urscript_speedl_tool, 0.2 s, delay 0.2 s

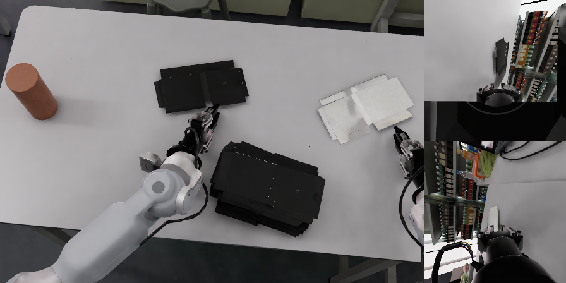R 434 1087 445, -16 41 90, 19 90 -38, 24. L 11 1091 505, 42 41 81, -3 -88 47, 25. Camera 1117, 0 93 36, 100 0 0

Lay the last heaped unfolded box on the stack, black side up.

speedl(in_tool([0.000, 0.000, 0.000, 0.00, 0.00, 0.00]), a=5) # right
rq_move(185) # right
speedl(in_tool([-0.010, 0.001, 0.023, -0.08, -0.01, 0.03]), a=5) # left
rq_move(184) # left
